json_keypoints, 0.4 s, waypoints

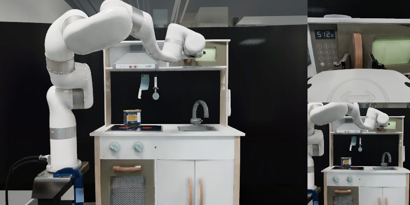R 534 264 646, 8 100 3, 100 -8 0, 41. Camera 374 -762 450, -2 100 -4, 100 2 -1
{"arm": {"points": [523.8, 144.6, 641.9, 503.5, 266.6, 645.8, 564.0, 261.6, 645.8]}}

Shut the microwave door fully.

{"arm": {"points": [519.8, 161.0, 644.5, 501.1, 283.2, 646.1, 560.5, 277.7, 646.1]}}
